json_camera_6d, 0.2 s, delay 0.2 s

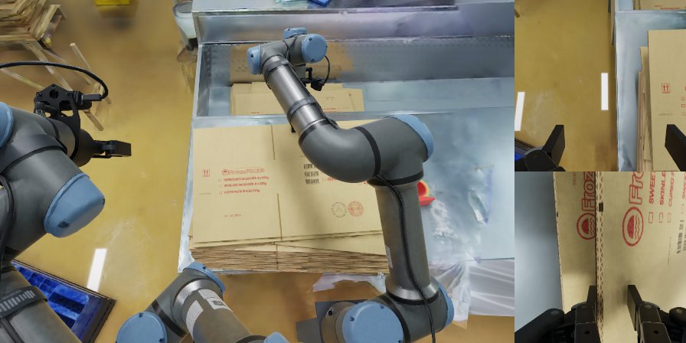R 132 -159 1018, 4 90 43, 7 42 -90, 30. L -340 -41 632, -3 3 100, 100 -4 3, 87. Camera 1047, 0 -50 -87
{"right": {"position": [0.132, -0.159, 1.018], "rotation": [0.997, -0.067, 0.043, 0.068, 0.424, -0.903], "gripper": 0.030}, "left": {"position": [-0.340, -0.041, 0.632], "rotation": [-0.041, -0.999, 0.026, 0.999, -0.040, 0.029], "gripper": 0.087}}

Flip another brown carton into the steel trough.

{"right": {"position": [0.133, -0.194, 0.914], "rotation": [0.997, -0.068, 0.042, 0.070, 0.480, -0.875], "gripper": 0.000}, "left": {"position": [-0.340, -0.041, 0.632], "rotation": [-0.041, -0.999, 0.026, 0.999, -0.040, 0.029], "gripper": 0.087}}
